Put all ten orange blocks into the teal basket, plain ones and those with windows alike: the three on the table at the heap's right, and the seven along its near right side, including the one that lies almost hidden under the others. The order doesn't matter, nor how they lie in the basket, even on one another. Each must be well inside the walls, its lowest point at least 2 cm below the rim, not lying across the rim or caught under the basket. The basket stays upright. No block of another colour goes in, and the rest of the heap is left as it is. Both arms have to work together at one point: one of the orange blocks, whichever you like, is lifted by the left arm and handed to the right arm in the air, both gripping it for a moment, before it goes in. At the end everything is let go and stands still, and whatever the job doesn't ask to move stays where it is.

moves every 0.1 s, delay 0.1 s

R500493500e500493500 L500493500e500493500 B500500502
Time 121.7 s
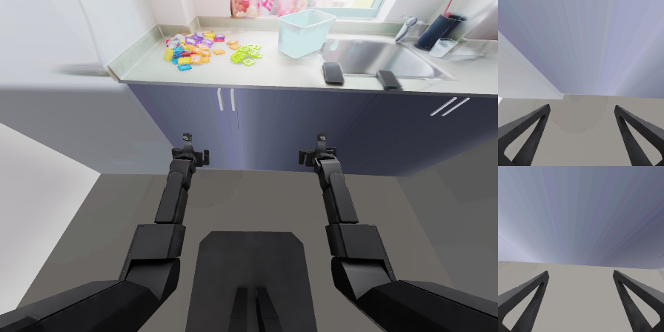C560 R575633349510555583599486498099e578607231 L438634348491557582599512503099e433608231

R497485501e499486501 L499486500e499486500
R498478501e499479501 L498479500e499479500
R498473500e499474500 L499473500e499473500
R499469500e500469500 L498468500e499469500
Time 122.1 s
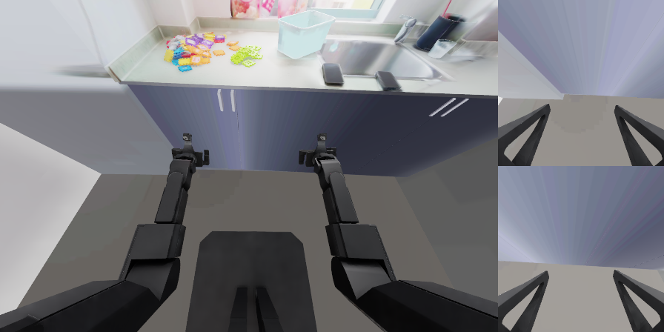C560 R575632349510555583599486498099e578607231 L438634348491557582599512503099e433607231

R498464501e500465500 L499465499e499465499
R498461501e499461501 L499462500e499461499
R498456502e499458500 L500457501e500457500
R498456502e499454500 L500457501e501454500
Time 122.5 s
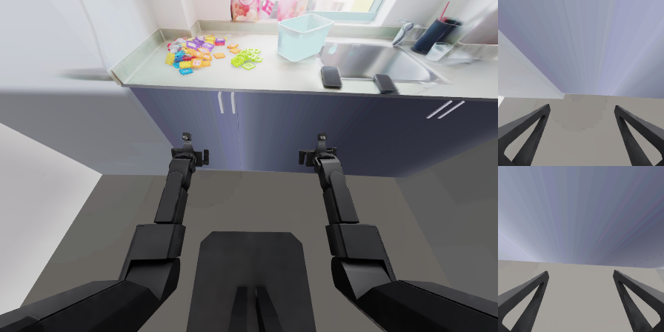C560 R576630348510557582599486497099e579606232 L439632349491558581599512503099e433607232

R499455502e499450500 L499457501e501450499
R499456501e499446499 L499457501e501446499
R499455502e497442499 L499457501e502442499
R498455502e496439499 L500456502e503438499
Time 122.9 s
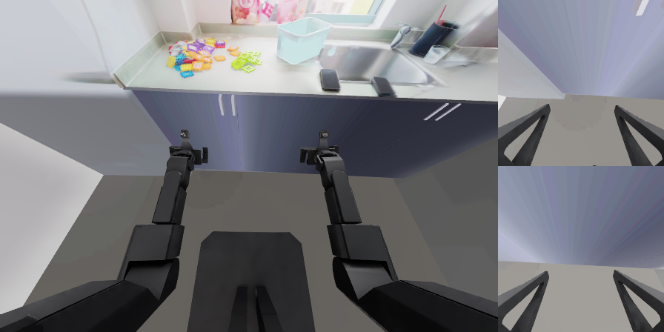C560 R578632346510557582599486498099e583611229 L441633345491558581599512503099e436611229

R498455502e495435499 L500456502e504435499
R499461503e494438499 L500462502e505438499
R499468503e493442499 L500469503e507441499
R499466503e492438499 L500468502e507437499
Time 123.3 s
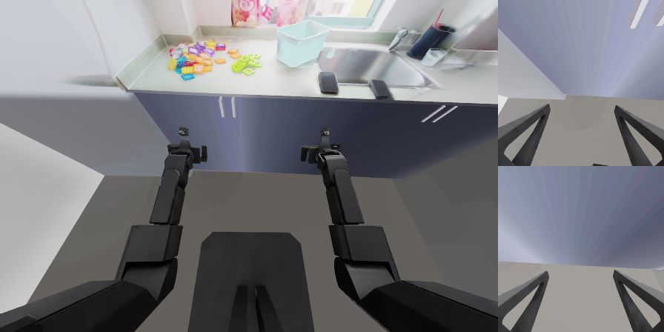C560 R574623348509556582599486498099e580605231 L437625346490557581599512504099e431606230

R499470502e492441499 L500471501e507440499
R499466503e492437499 L500467502e507436499
R499469502e492440499 L500470502e507439499
R499465503e492436499 L500466502e507435499
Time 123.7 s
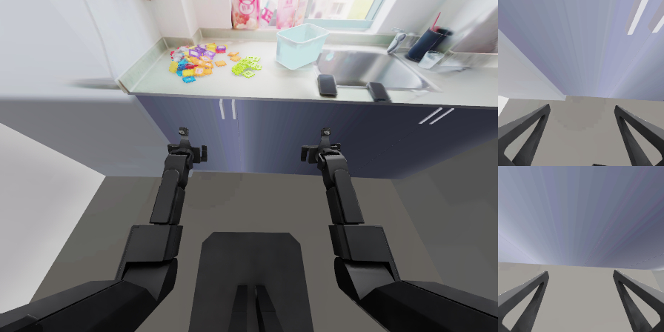C559 R575620348510557582599486498099e581602231 L438621347490557581599512504099e432602231

R499468503e492439499 L500469502e507438499
R499470503e492442499 L500471502e507441499
R499466503e492438499 L500468502e507437499
R499469502e492441499 L499471502e507440499
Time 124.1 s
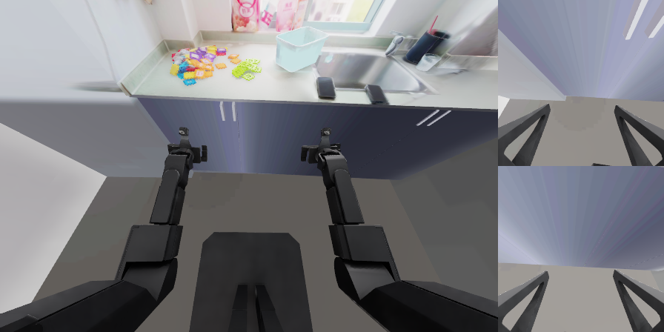C559 R576623349510556582599486498099e581605233 L439624349490557581599512504099e433605233

R499466503e492437499 L499467502e507436499
R499469502e492440499 L499470501e507439499
R499465503e492436499 L499466502e507435499
R499468503e492439499 L499469502e507438499
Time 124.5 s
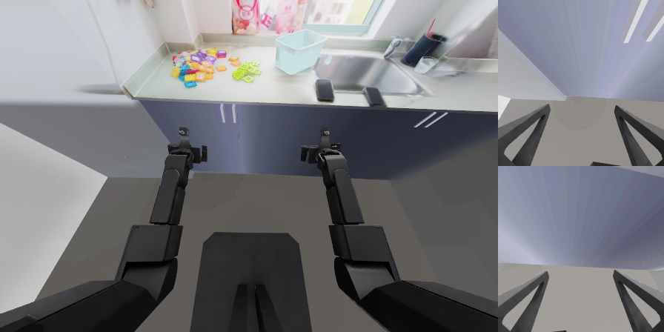C560 R575624348510557582599486498099e581605231 L438625347490558581599512504099e432606231

R499470503e492442499 L499471502e507441499
R499466503e492438499 L499468502e508438499
R499469502e492441499 L499471502e508441499
R499466503e492437499 L500467502e508436499
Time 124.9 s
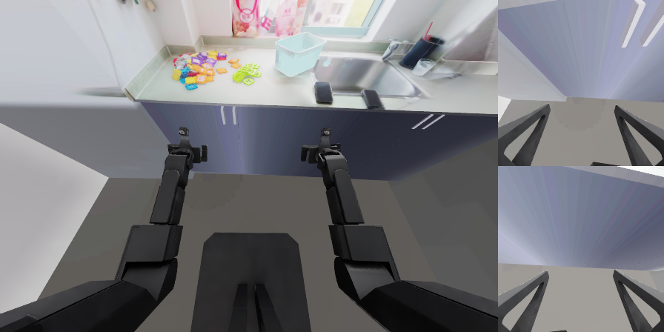C560 R577625349510556582599486498099e583607232 L441626348491557581599512503099e434607232

R499469502e492440499 L500470501e507439499
R499465503e492436499 L499466502e508436499
R499468503e492439499 L499469502e508439499
R499470503e492442499 L499472502e508442499
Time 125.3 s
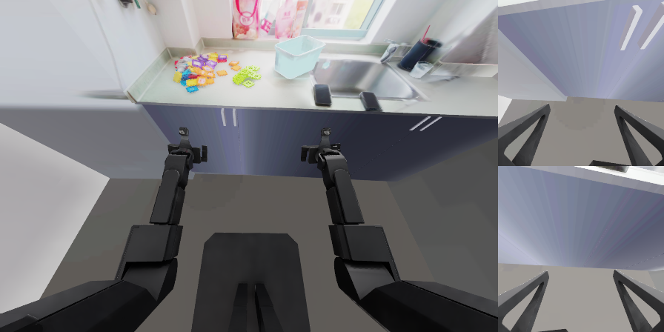C560 R576623344511557582599486497099e580604228 L439624345492558581599512502099e431604229

R499469503e492441499 L500471502e507440499
R499472502e492444499 L500474501e507443499
R499475502e492447499 L499476501e507446499
R499479502e492450499 L499480501e507449499
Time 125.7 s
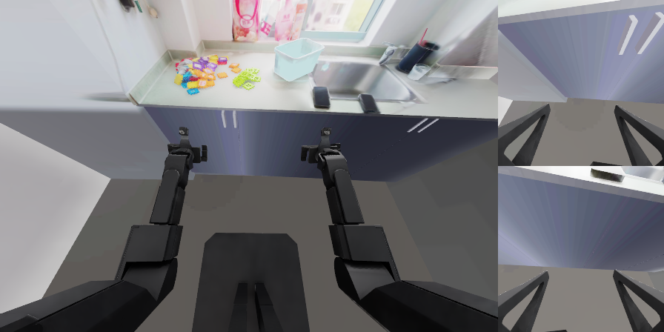C560 R575625345510555583599486497099e580607228 L439626345491556582599512503099e431608229

R500483501e492453499 L499483500e507452499
R500483500e493456499 L499484500e506455499
R499483500e493458499 L498483500e506458499
R498483500e493461499 L499483499e506461499
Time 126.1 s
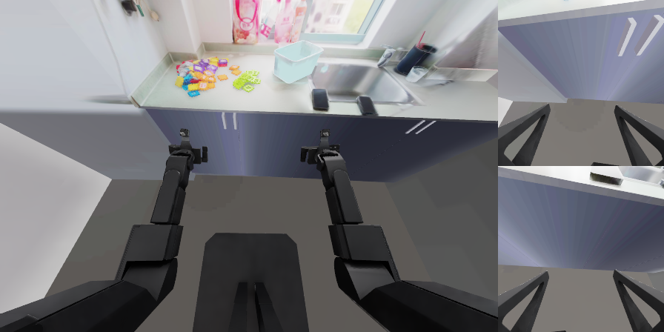C560 R575627346510555583599485498099e579607229 L438628346492557582599512502099e431607230

R498484500e493464499 L499483500e506464499
R498483500e493467499 L501484500e506467499
R500483500e495470499 L501485499e505470499
R502483500e497472499 L500483499e503472499
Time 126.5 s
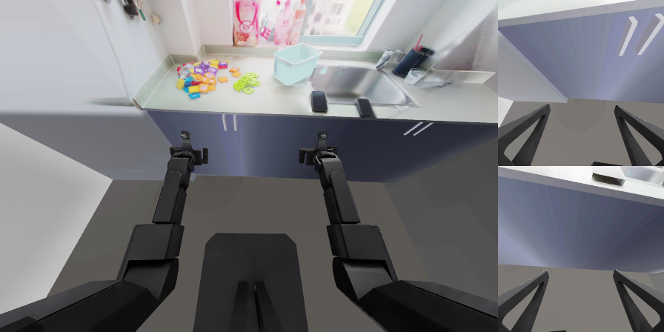C560 R574625347509555583599486499099e579602230 L437627346491557582599512503099e432603230

R502483500e498475499 L500482500e502475499
R500483500e498478499 L500483500e501478500
R499483500e499481500 L501484500e501481500
R499485500e499484500 L501486500e501484500
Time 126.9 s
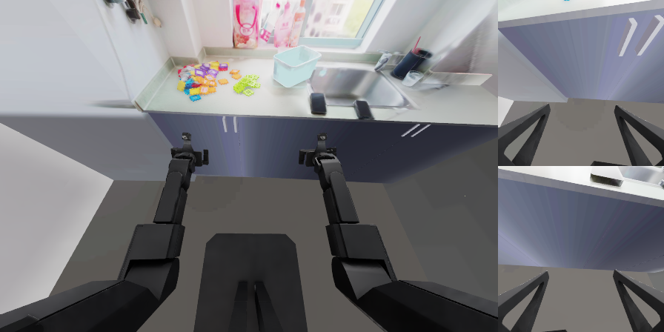C560 R573631350509556582599486499099e578606232 L436632348490557582599512503099e432606232

R499488500e499487500 L501488500e501487500
R499491501e499490500 L501492500e501490500
R499494501 L500494500
R499496501 L500497501
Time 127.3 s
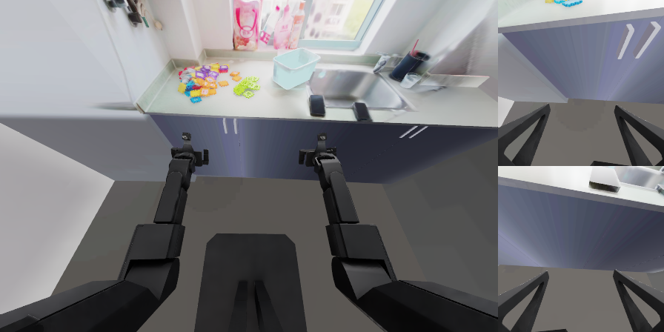C560 R571632349510556582599486498099e574607232 L434633349491557582599512502099e428607233

R499497501 L500497501
R499497501 L500498500
R499498501
R499498500 L500498501
R499498500 L500497501
R499498501
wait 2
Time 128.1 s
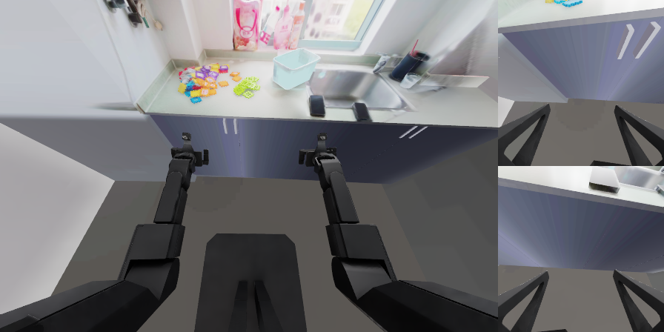C560 R576632348509556583599486499099e580607231 L439633347490557582599512503099e434607230

R495493499498497500500 L506492496499505500500
R491486498496495500500 L513485491498509500500
R484469499494491499500 L522468483499516499500
R478457500492488498500 L529460475497522500500
